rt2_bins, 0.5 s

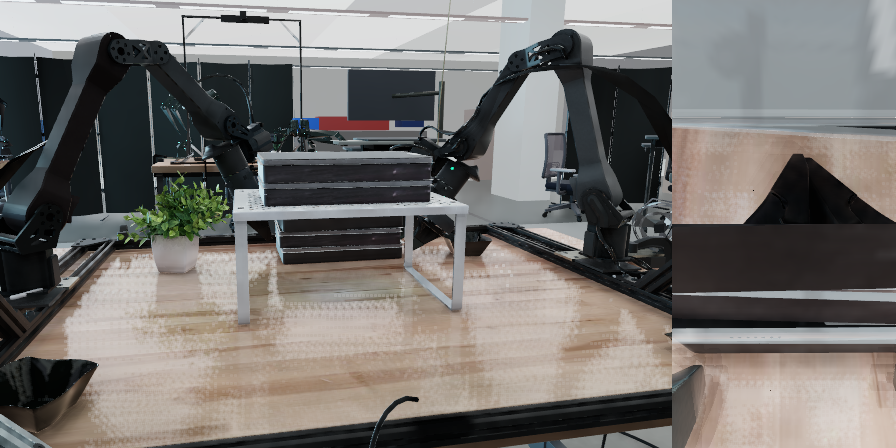R 239 -173 20, -1 62 -79, 100 2 0, 80. L 286 110 37, 2 -41 -91, -100 -2 -2, 0. Camera -771 172 266, 96 -19 -19, -19 -98 0

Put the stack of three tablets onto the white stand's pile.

0 129 136 129 130 127 129 0 121 116 120 101 128 126 255
